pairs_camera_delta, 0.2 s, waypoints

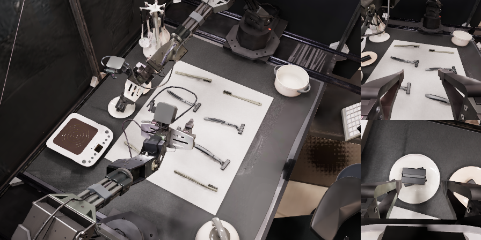R -189 -83 1176, -53 37 76, 24 -80 55, 56. L -1 -3 983, 37 -47 80, 93 26 -27, 56. Camera 989, 0 -56 -83

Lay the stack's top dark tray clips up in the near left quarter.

R: position x=-12 y=+0 z=-12 rotation rx=-1.0 ry=-1.5 rz=+0.5 | L: position x=+0 y=+0 z=+0 rotation rx=+0.1 ry=+0.1 rz=+0.0
